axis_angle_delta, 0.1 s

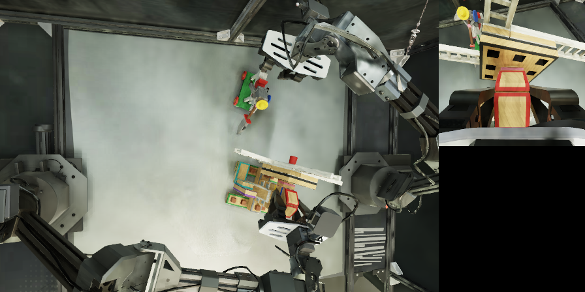R 305 -72 148, -1 0 -100, 30 95 0, 38. L 8 -98 160, 68 -19 -71, -29 -96 -2, 31. Camera 144 198 711, -3 -24 -97, 1 -97 24

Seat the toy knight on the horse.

right position: 0.0 0.0 0.0; rotation: -0.29 0.75 0.60 0.1; gripper: 3.9
left position: -0.2 -1.1 0.4; rotation: -0.90 0.30 -0.31 1.3; gripper: 0.0
